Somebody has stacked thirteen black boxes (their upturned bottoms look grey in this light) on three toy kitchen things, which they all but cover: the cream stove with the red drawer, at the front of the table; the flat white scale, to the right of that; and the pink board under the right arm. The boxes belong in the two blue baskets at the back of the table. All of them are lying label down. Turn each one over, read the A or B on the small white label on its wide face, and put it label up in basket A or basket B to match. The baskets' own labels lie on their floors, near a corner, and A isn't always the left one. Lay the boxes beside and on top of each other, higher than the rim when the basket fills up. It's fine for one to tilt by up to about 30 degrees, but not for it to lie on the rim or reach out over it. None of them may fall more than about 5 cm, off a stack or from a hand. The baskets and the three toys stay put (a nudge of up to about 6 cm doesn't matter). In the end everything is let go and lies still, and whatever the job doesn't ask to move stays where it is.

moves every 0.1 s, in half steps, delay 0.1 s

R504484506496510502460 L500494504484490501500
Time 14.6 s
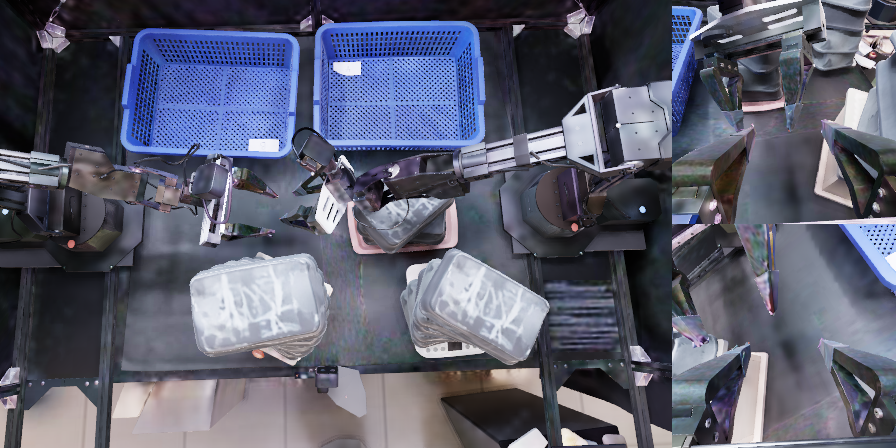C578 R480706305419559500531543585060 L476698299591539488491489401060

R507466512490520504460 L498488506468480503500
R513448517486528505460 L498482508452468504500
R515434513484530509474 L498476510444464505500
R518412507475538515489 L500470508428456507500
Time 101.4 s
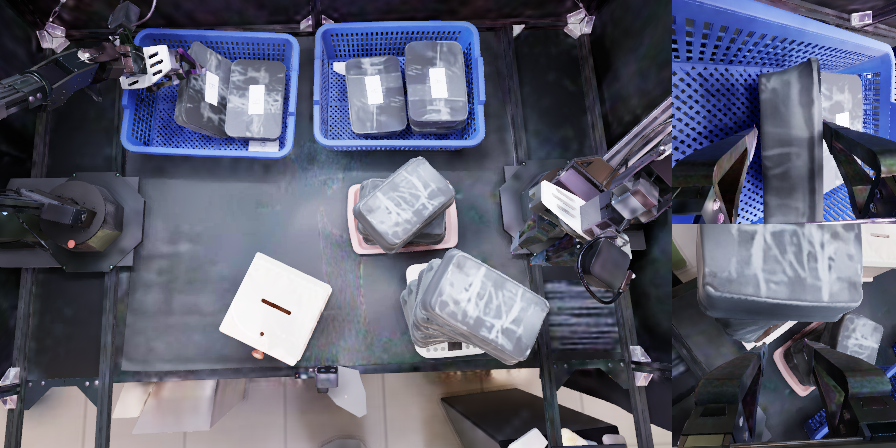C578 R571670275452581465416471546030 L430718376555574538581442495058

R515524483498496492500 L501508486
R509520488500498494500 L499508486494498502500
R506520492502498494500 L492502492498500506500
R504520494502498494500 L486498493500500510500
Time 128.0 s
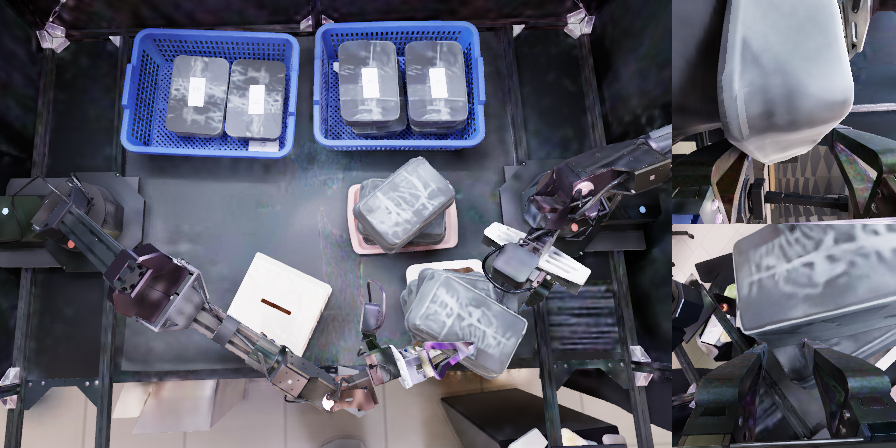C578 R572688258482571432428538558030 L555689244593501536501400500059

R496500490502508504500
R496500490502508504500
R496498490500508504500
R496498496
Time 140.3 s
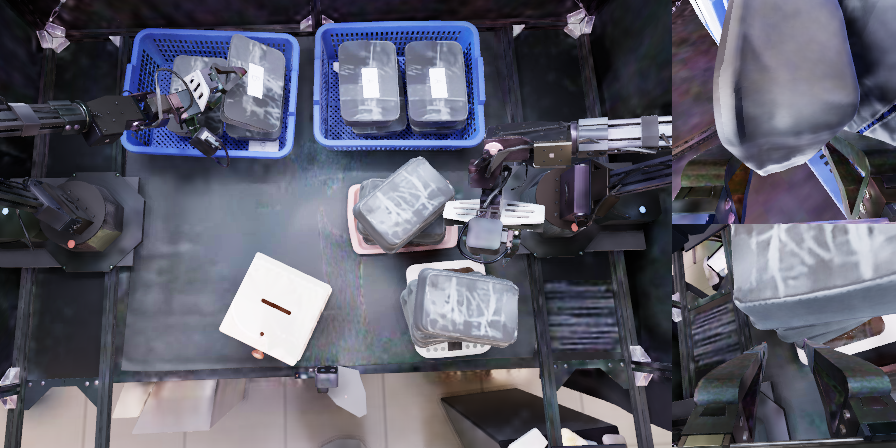C578 R570699276516571431408537516030 L457710371573544552447585502052

hold
hold
hold
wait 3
L482498501
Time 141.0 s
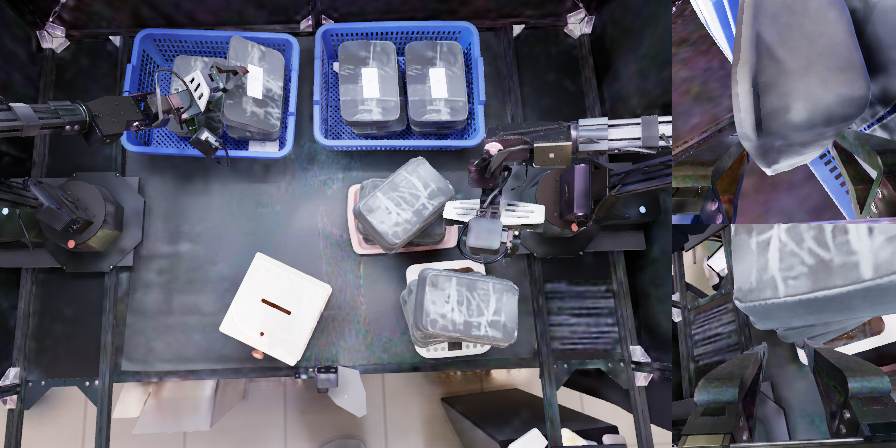C578 R570699276516571431408537516030 L457710371573544552447585502059

L460498502
L438494507
L426492509
L440472507
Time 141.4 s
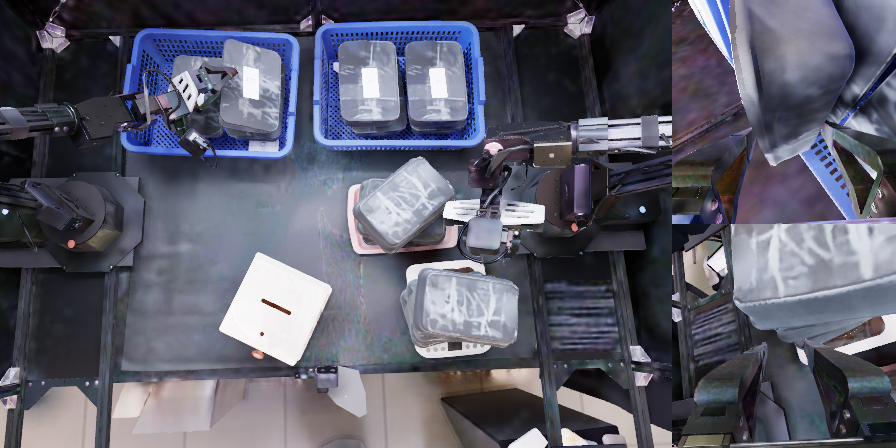C578 R570699276516571431408537516030 L450710371574545551447585502059

L458456504
L472452503
L476454505
L480462509
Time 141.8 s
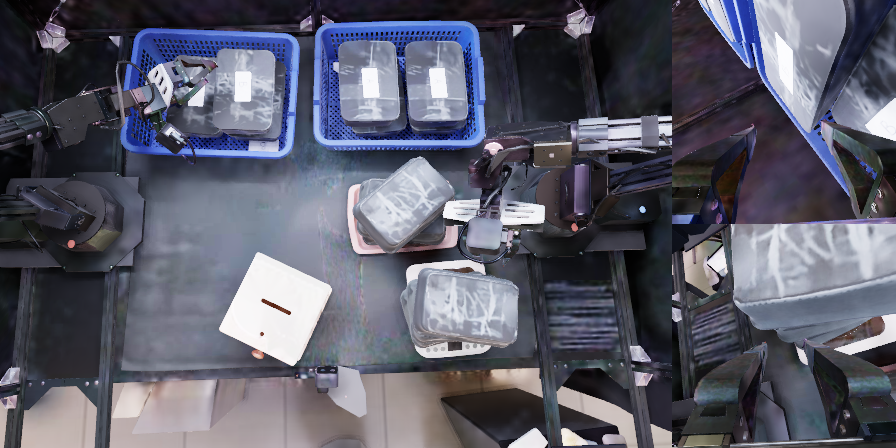C578 R570699276516571431408537516030 L443704370574544550448585502059

L483468511
L491478512
L495484512
L497490512
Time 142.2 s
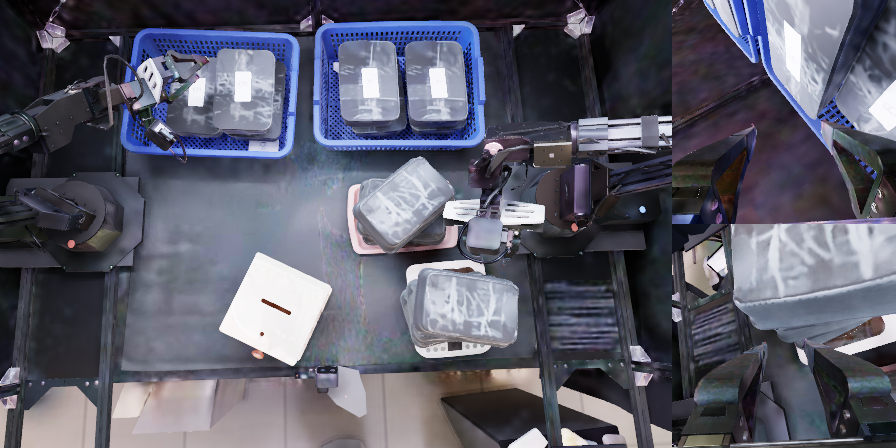C578 R570699276516571431408537516030 L441700370574545550447585503059

L497492512
L497494512
L497494512
L498494510
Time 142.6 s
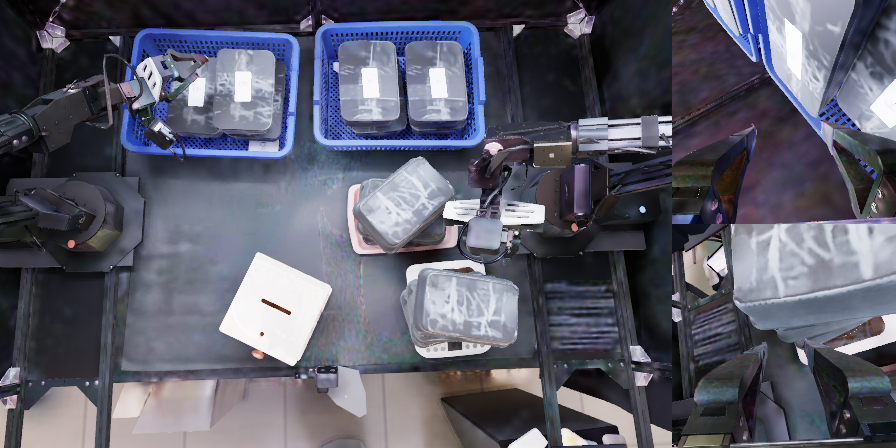C578 R570699276516571431408537516030 L440699371574545551447585503059

L500498506
hold
hold
hold
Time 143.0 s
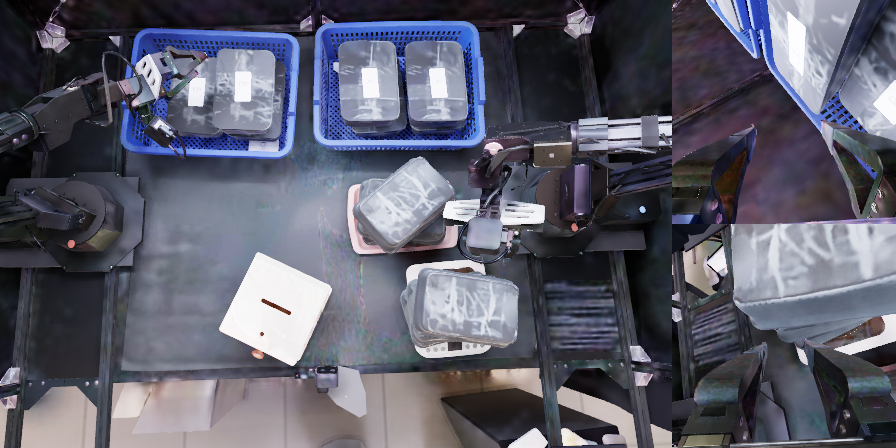C578 R570699276516571431408537516030 L440698371574544551447585503059

hold
L513500485511516513500
L526500465523532525500
L536500452533544533500
L541498444540550538500
L547498432552562542500
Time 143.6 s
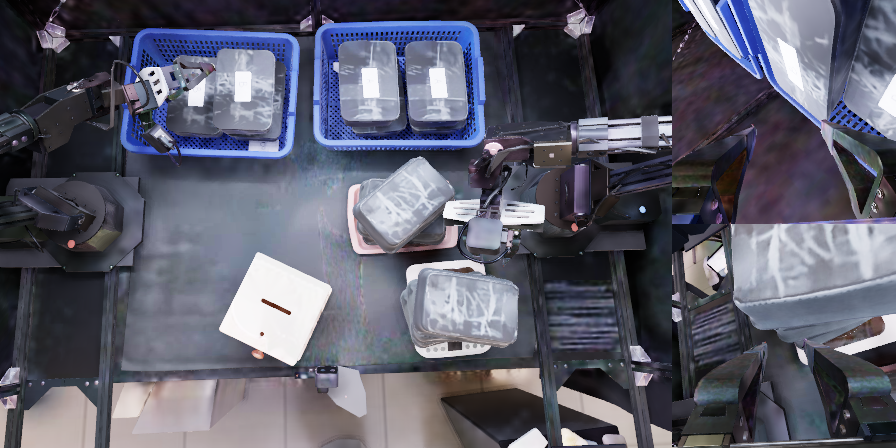C578 R570699276516571431408537516030 L444699366575549544438575523059

L554500420560574549500
L558498414568580549500
L558500413570584545500
L556500410572586541500
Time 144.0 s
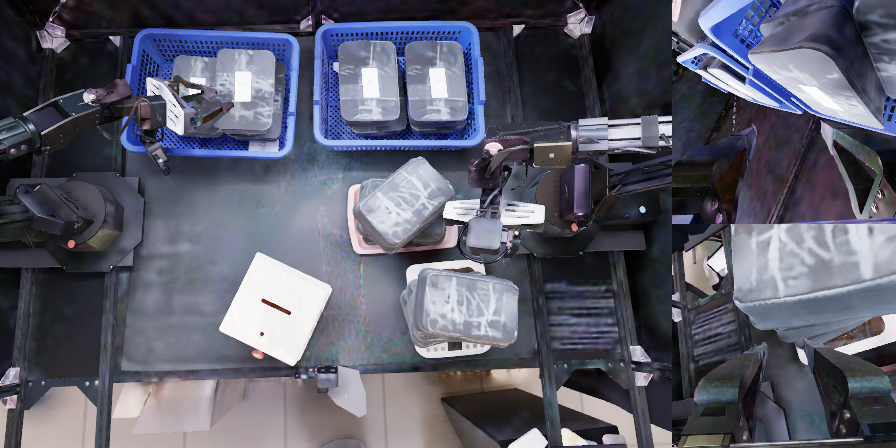C578 R570699276516571431408537516030 L453699352576557530442539572059

L554498412574586537500
L554500412577588533500
L554498414577588529500
L554498414577588527500
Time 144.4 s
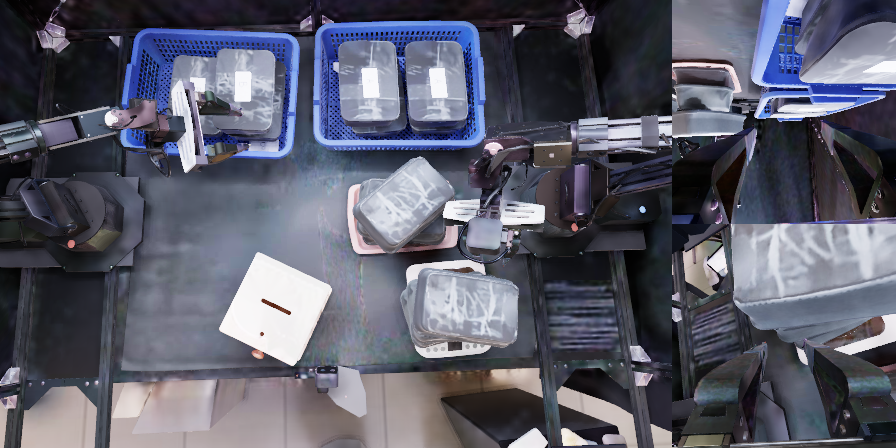C578 R570699276516571431408537516030 L463699336575564516485492599059

L554498414579590524500
L552498414581590520500
L552496414581590516500
L554496416582590512500
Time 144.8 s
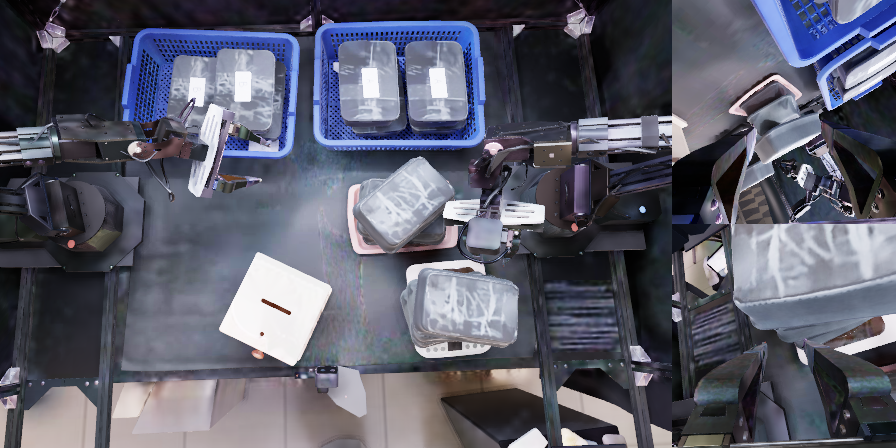C578 R570699276516571431408537516030 L472700321571570508538452579059

L554494416584592508500
L554494416584590506500
L556492414584590504500
L558490414586590502500
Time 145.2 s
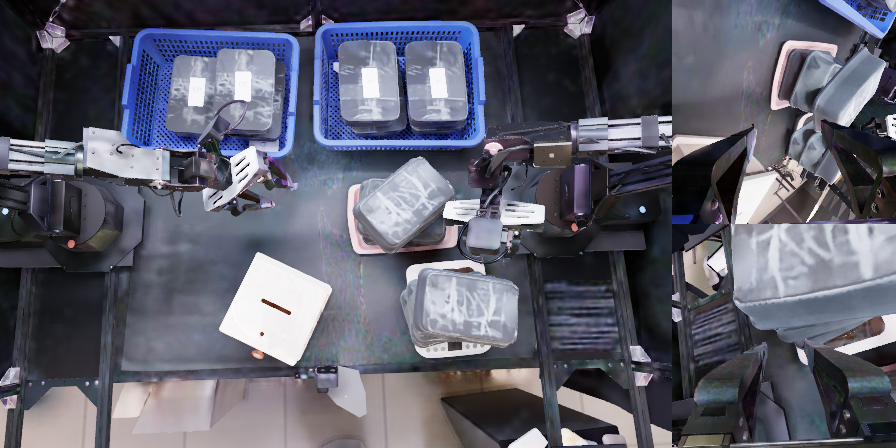C578 R570699276516571431408537516030 L481701306569572504570431520059

L556490416588590500500
L558488414588588496500
L560486415588586494500
L562486415590584492500
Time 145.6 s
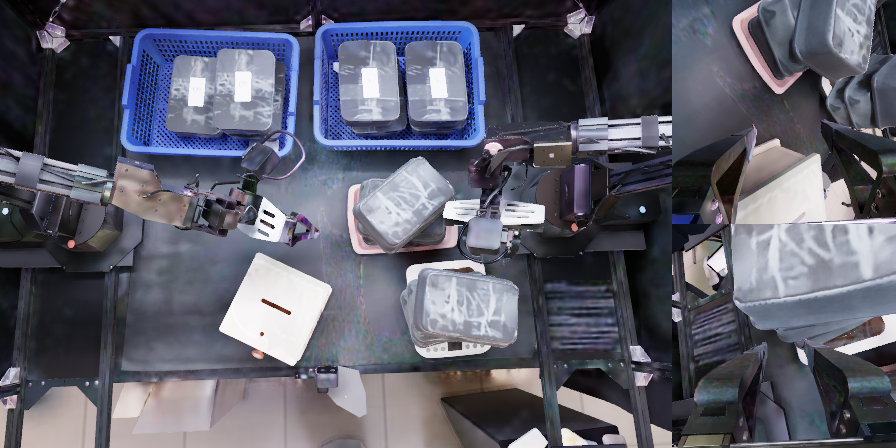C578 R570699276516571431408537516030 L490701292570571504563441450059

L564484417592580492500
L566482413595578490500
L566482413597576488500
L568480413599572486500
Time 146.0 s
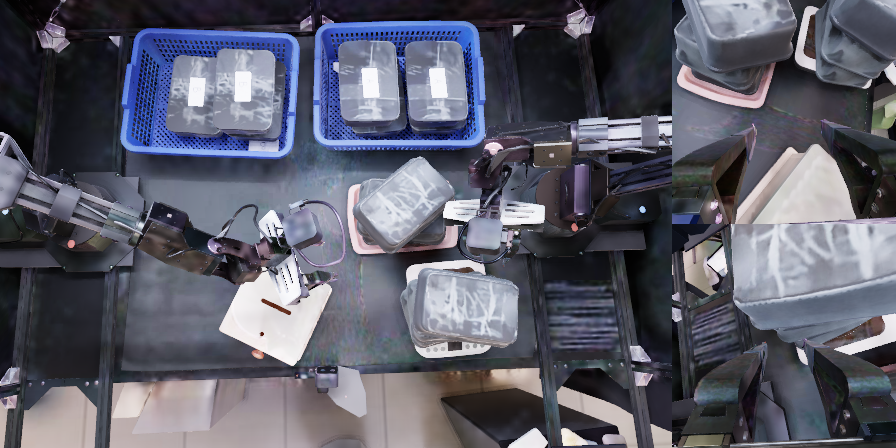C578 R570699276516571431408537516030 L501702278574566508526482405059

L570478411601566484500
L572476409601562480500
L574472407603558479500
L576472409605550479500
